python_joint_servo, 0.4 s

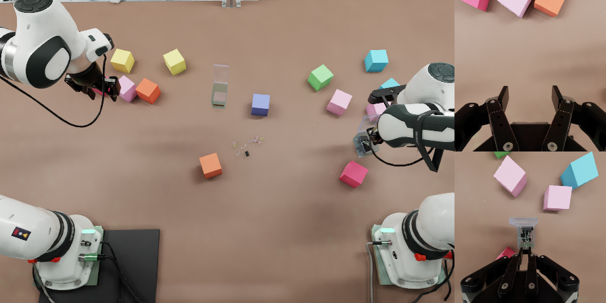R joints -2 -24 19 -172 14 146 -7, 287 -461 109, -5 -2 -100, 18 -98 1, 17. L joints -19 -22 -1 -148 0 126 -14, 380 391 241, 0 0 -100, -12 -99 0, 63. Camera -95 17 1036, 35 1 -94, 0 -100 -1
right.servo_j([-0.039, -0.414, 0.328, -3.000, 0.241, 2.547, -0.121])
right.gripper.move(0.017)
left.servo_j([-0.337, -0.385, -0.022, -2.591, 0.003, 2.208, -0.245])
left.gripper.move(0.063)

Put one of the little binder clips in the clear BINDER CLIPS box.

right.servo_j([-0.033, -0.359, 0.334, -3.025, 0.263, 2.645, -0.129])
right.gripper.move(0.000)
left.gripper.move(0.062)
